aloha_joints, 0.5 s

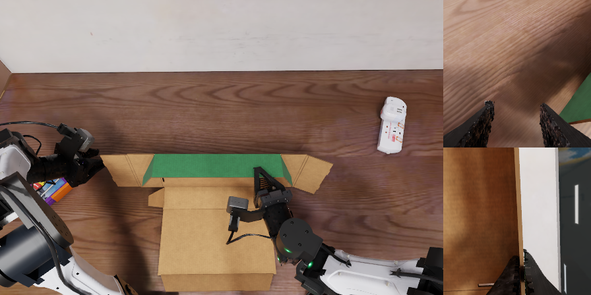R joints 57 77 14 61 40 -85, 278 -40 190, 96 27 -3, 5 -4 100, 3. L joints 37 107 74 -53 52 80, 356 367 118, 52 -57 -64, -71 -70 5, 40. Camera -13 41 818, 50 1 -87, 0 -100 -1
[0.649, 1.876, 1.294, -0.922, 0.902, 1.400, 0.43, 0.994, 1.349, 0.244, 1.068, 0.690, -1.482, 0.03]

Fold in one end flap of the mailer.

[0.649, 1.876, 1.294, -0.922, 0.902, 1.400, 0.43, 0.996, 1.372, 0.218, 1.069, 0.725, -1.488, 0.00]
